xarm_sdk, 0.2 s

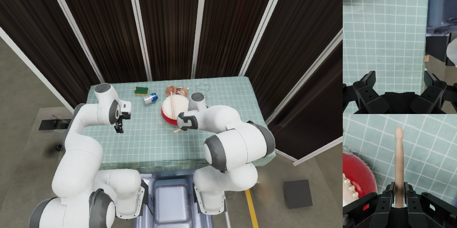R 387 -175 128, 1 0 -100, -95 -32 -1, 15. L 321 253 297, -4 0 -100, -100 -1 4, 85. Camera -151 -34 1202, 51 0 -86, -4 -100 -2
right.set_servo_cartesian([387.3, -175.2, 127.7, -179.6, -0.1, -71.4])
right.set_gripper_position(154)
left.set_servo_cartesian([321.0, 252.8, 297.0, 177.7, 0.0, -89.3])
left.set_gripper_position(850)

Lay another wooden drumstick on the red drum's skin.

right.set_servo_cartesian([393.5, -172.5, 159.7, -179.9, 0.4, -62.4])
right.set_gripper_position(0)
